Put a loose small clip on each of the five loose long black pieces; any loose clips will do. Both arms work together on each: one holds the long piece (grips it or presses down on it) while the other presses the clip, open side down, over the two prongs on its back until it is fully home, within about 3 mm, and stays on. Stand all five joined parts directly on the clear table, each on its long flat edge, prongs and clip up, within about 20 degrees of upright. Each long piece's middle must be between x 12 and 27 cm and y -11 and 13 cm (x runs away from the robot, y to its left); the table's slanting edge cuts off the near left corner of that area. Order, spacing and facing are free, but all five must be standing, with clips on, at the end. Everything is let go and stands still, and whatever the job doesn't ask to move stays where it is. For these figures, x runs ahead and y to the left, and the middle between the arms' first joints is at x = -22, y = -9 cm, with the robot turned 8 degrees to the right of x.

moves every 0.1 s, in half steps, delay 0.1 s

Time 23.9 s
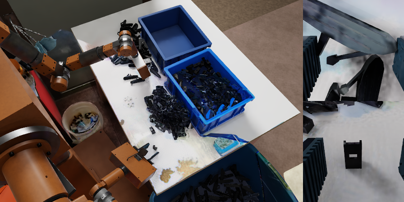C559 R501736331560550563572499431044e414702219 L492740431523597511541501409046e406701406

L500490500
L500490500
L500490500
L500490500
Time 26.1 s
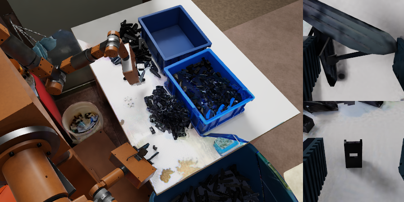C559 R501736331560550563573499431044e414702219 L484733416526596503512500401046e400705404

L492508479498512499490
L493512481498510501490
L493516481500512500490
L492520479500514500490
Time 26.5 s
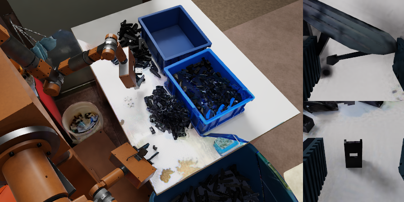C559 R501736331560550563573499431044e414702219 L483736412527596500503499400046e397707404

L493518483500512500490
R502508506501498502483 L494518485500510500490
R504520514501496502483 L494520485500508500490
R504520514500498500490 L495518489500506500490
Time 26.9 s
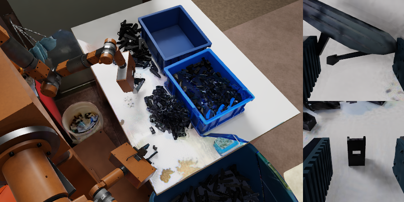C559 R501738332559550563573500432030e414702219 L482740408527596498495499400046e395708404

R505516511 L496516493
R507516511 L499516496500504500490
R507514511 L499516496
R506510509 L498512501
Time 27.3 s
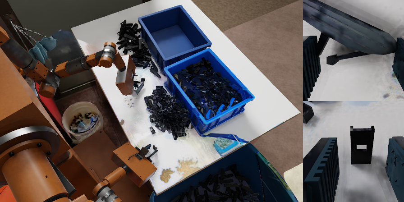C559 R502742334558551563574500432028e417704220 L481743407527596497493499400046e393709403

R506508507 L498510501
R506508507 L500508500
R503504503 L500504500500500500518
L500502500500500500518
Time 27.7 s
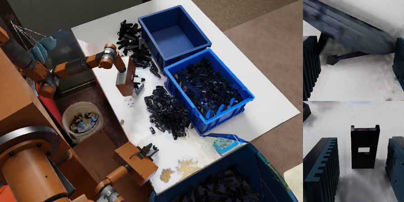C559 R503743336558551563574500432028e418705221 L481744407527596497493499400051e392709403

R500498500500498500480 L500500500500500500511
R501498502500498500480
R500500500500500500489 L500488500
L498476501
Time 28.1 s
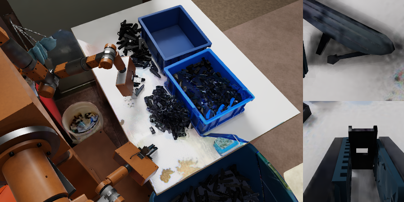C559 R503743336558550564574500433013e418705221 L481744407527596497493499400063e392709403

L500472500
L501472502
R500500500500500500504 L500474500
L504480505500514500500
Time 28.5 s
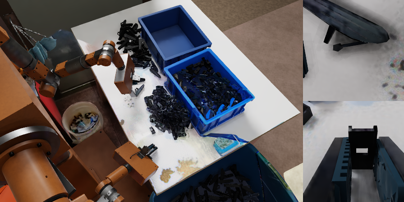C559 R503743336558550564574500433013e418705221 L480740407526596497492499400063e394708404

L506482509502524499500
L508482512502522499500
R499492498 L506488509501520502526
R498488499 L506492509502518501526
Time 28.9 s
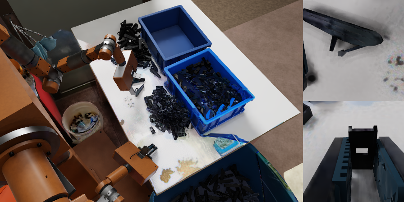C559 R503743336558550564574500433013e418705221 L481736408526596493477499403067e396706408

R498486499 L506492507502516499517
R497488497 L504492505500514500505
R497490497 L504494505500512500500
R498492499 L504496505500510500500
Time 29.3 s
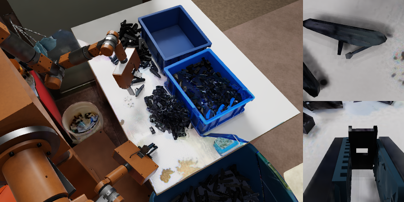C559 R503740336559550564574500433013e418705221 L482734409525596491465500406088e398704412

R499490498 L503498503500508500500
R499490498 L503498503502506499500
R499490498 L501496502502506499500
R498492499 L502496501500508500500
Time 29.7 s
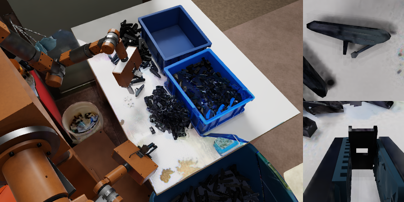C559 R502738335558550564574500433013e417705221 L483734410524597490460500408088e399703414

R498492499 L503496503500508500500
R499490498 L503496503500506500500
R499490498 L503498503500506500500
R499490498 L503496503500508500500
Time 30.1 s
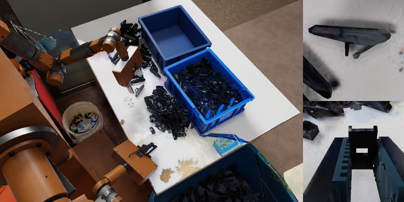C559 R502736335558550564574500433013e417704221 L483733410523597489455500411088e399702416

R498492499 L503496503500508500500
R498494499
hold
hold
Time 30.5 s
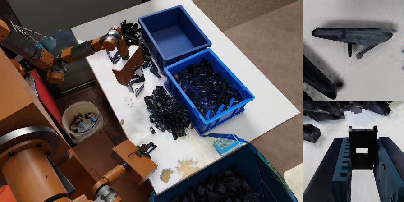C559 R502735335558550564574500433013e417704220 L483733410523597488452500412088e400702417

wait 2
L506520498500502500500
L510540497502504501500
L508542498
L509536495
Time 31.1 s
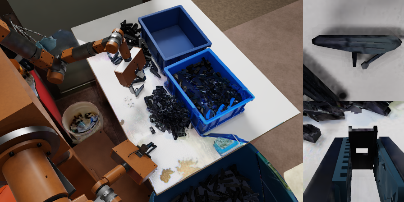C559 R502735335558550564574500433013e417704220 L486738410523597488451501413088e400702417

L507528496
L503520497
L503516497
L503514497
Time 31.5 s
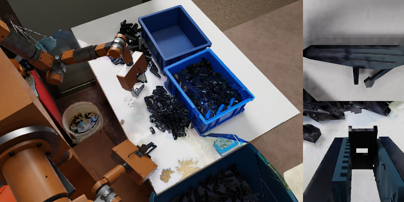C559 R502735335558550564574500433013e417704220 L487742410522597488451501413088e399703417

L502510499
L502510499
L501506498
hold
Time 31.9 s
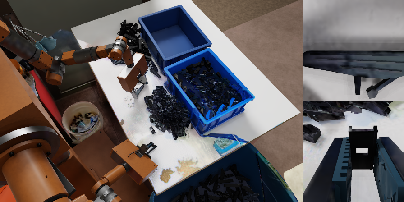C559 R502735335558550564574500433013e417704220 L487745410522597488451501413088e399703416

L500500500500502500472
L500498500500502500472
L500498500500500500481
L500500500500500500486
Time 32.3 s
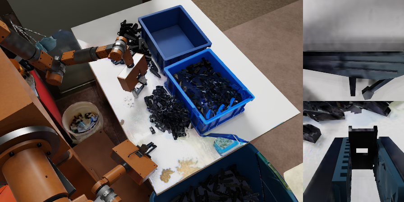C559 R502735335558550564574500433013e417704220 L487745410522597488450501413076e399703416

L500500500500500500486
L500500500500500500486
L500478500
L499456502
L499442502
L499436502
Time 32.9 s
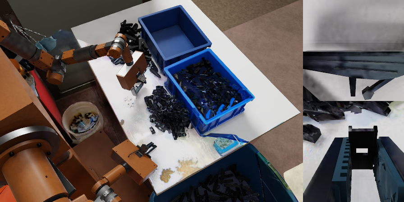C559 R502735335558550564574500433013e417704220 L486738410521597489450501413076e400702417

L502462501
L504488501
hold
hold
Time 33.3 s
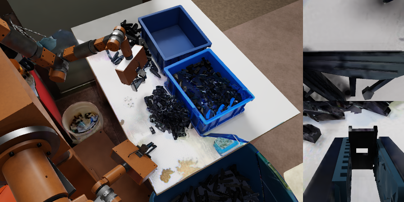C559 R502735335558550564574500433013e418705221 L487733411522597489450502413075e403700417

hold
R497494511493492496500 L498500499495490505490
R494490522487484491500 L495500497490482509490
R495486526489482491500 L495498495488482509490
R492488525489482491500 L495496495489480511490
R490488525487480489500 L496496495489480511490
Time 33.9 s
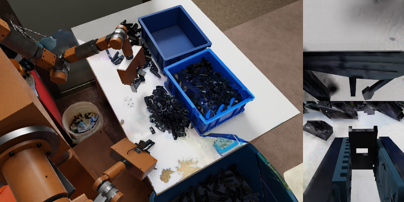C559 R499733339553553566581489443013e424708222 L485733410516597484463491407075e405699415

R490488525487482489500 L498496494490480509490
R492488525489482489500 L497496497490480509490
R490488525487480491500 L496496495489480511490
R492488525487482491500 L496496495489480511490
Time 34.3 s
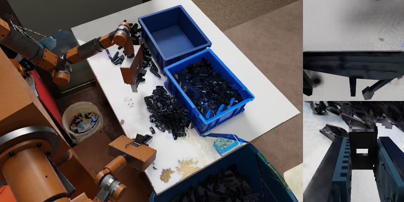C559 R497732344547557567588478457013e432712225 L484733409512597478479481404075e408698412

R493486527489482489500 L496496495488480509490
R490488525487480489500 L496496495489480511490
R492488525489482489500 L497496497491482511490
R492486525489484489500 L497496497490482509490
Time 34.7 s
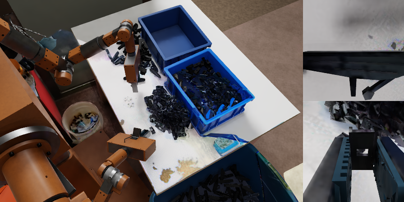C559 R495729349543559568590468471013e440716230 L483732408508596472495472404075e410696410

R490488523489482491500 L496496495488480509490
R491486527489482491500 L496496495489480511490
R496492516492490494500 L499498496493488506490
R495490518494488491500 L497498497493488506490
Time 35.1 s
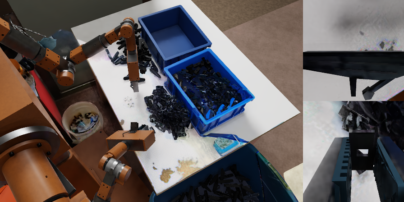C559 R493728353539562568591461484013e446718235 L482731407505594466508466406075e412695408

R491492521488482487500 L495496495489480511490
R492492523489484489500 L497496497491480511490
R492490523489484489500 L497496497490482509490
R490488525488480487500 L496496495487478512490
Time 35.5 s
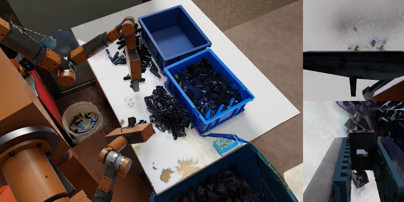C559 R491726357536565567588452500013e452720242 L481731406504591460525460412075e413694407

R494488522491484488500 L497496497489480511490
R494490522490484486500 L496496495490482509490
R490490525488480485500 L496496495489478511490
R493490521489484489500 L496496495490482509490e498500507
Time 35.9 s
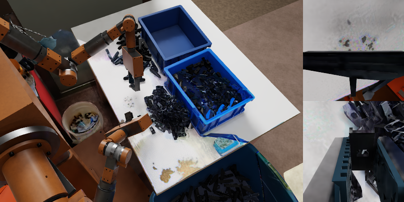C559 R489724362534568566581444516013e458720250 L480730405503588452542456421075e414693405

R493488521488484487500 L496496495488480509490e496502507
R492488525488480485500 L495496495487476514490
R493490521492484488500 L497498497491482511490
R495490520490486486500 L497498497490482509490
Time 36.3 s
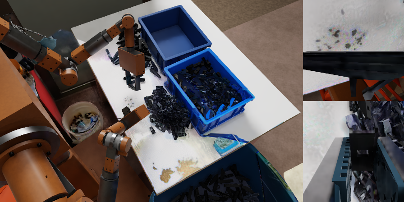C559 R488722365533569564574439529013e464720258 L479729404504584446555454431075e414693405

R492490523485482483500 L495496495487478512490
R492488523491484488500 L495496497490482509490
R493490521491484488500 L497496497490482509490
R492490523487482483500 L496496495487476514490e494506502
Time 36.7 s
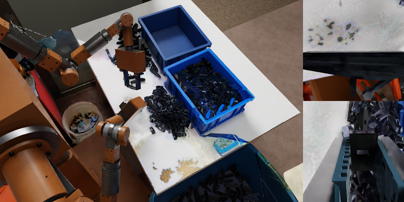C559 R486721369532573561562436545013e469719266 L479728404506580440569453445075e415693404

R493490521490486486500 L497498497491482511490e491506506
R491490521488484487500 L493500498490482509490
R492490523485482483500 L495498495489476511490
R493490521490486486500 L497498497490482509490
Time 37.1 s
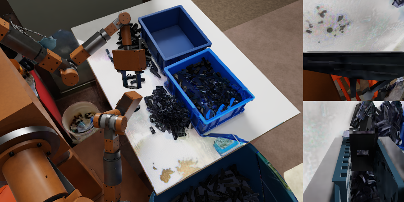C559 R484719374533575558548434558013e473716274 L478728403510575434581456462075e414694403

R493490521490486486500 L497496497490482509490
R492490523485482483500 L495496495487476514490
R493490521488486487500 L496496495488482509490e491508498
R493490519488488487500 L497498497490482509490e488510501
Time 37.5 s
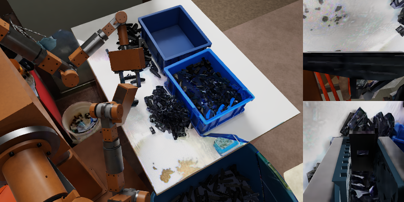C559 R483717378534576555535435567013e476714282 L477727402513571430588459475075e414694400

R491490521485484481500 L495498495489478513490
R493490521490486486500 L496498495491482511490
R493488521490488486500 L497496497490482509490
R492490523485484481500 L497496497487476512490
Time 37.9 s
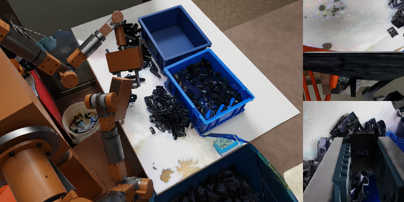C559 R481716381537577551521439576013e479710290 L476726401518567428593465491075e412696399

R491490519488488485500 L497498497490482509490e488510495
R493490519488488487500 L496496495490482509490e486512495
R493492521485486483500 L496498495489480511490
R495490520489488484500 L497498497491482511490
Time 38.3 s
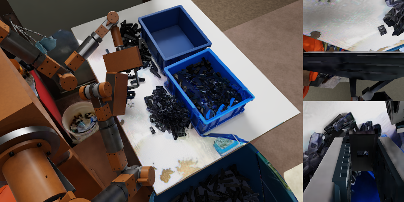C559 R479714386542578547504447585013e481705299 L476726400525562425596474510075e411697396

R492492517490490486500 L497496497490484509490
R494492516488490487500 L497498497490484509490
R494492516490490486500 L498500499492484508490e484512494
R495494514491490490500 L497498497493486506490e481514499
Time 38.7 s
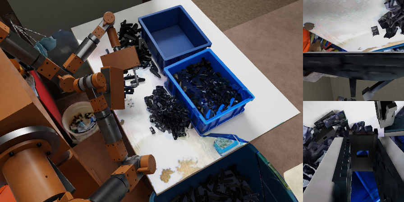C559 R478713389546577544493454588013e481701305 L475725399530558424595482524075e410698393

R495494512491492490500 L496500499497492503490
R497494511493494489500e487492514
R495494512494492491500e484496511
R494496510494494493500
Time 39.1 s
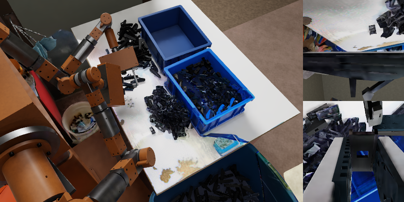C559 R478711391550576543485459590013e481699308 L475725399532558425595483527075e408700393

R496496507494494493500 Le488510516
R496498507494494493500 Le484512519
R498498507496496495500 L498504501
R497498505496496495500
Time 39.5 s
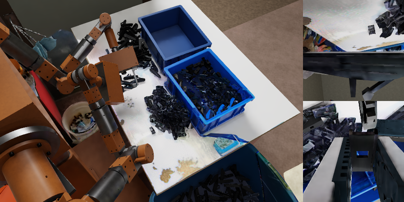C559 R477711393551575542480464591013e479697310 L475725399532557425595483527075e406701394

R498498507495496495500
R496496509494496493500e486496508
R496496509494494493500e483498507 Le488508516
R494498508494494493500 Le486510516
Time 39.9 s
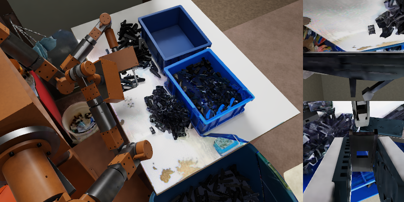C559 R476710395554574540474469591013e478695313 L475725399532557424595483527075e406701395

R496496507494494493500
R496496507494494493500
R499498504
hold
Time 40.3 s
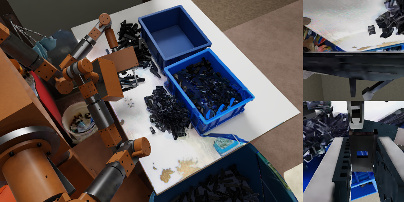C559 R475710396555574540470473592013e477695314 L475725399532557425595483527075e405702396

hold
hold
hold
hold
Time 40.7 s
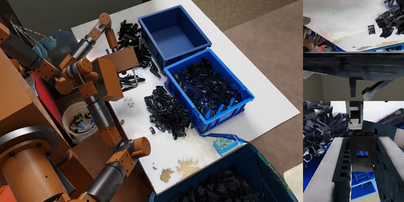C559 R475710396555574540470473592013e477695314 L475725399532557425595483527075e404702396

R502508501
R506514500
R504514499
R504514501501500498500
R502514501e486514485
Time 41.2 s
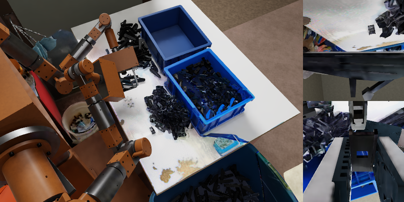C559 R476712396556573540469473591013e477695313 L475725399532557425595483527075e404702396

R502510499e480514487
R500512500
R502512501
R502512501
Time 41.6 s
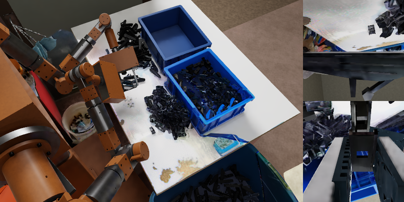C559 R477714396556572540469474591013e476697311 L475725399532557425595483527075e404702396

R501508502
R501506502e483508492
R501508502e479510491
R498510501
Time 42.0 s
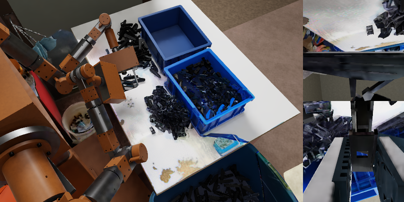C559 R477715397556572540469473591013e474698310 L475725399532557425595484528075e404702396

R501510502
R501510502
R501510502
R502508501
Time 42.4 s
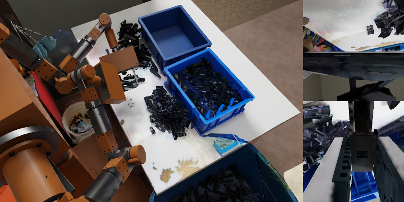C559 R477717397556573540469473591013e472700309 L475725399532557425595483528075e404702396

R502506501e484508494
R501506502e481508493
R498510501
R501508502
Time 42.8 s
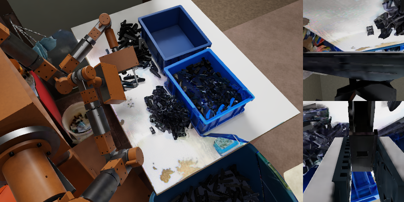C559 R477719398556572541469473591013e471700308 L475725400532558425594484528075e404702396

R500504500
hold
hold
hold
L500500500500502500514
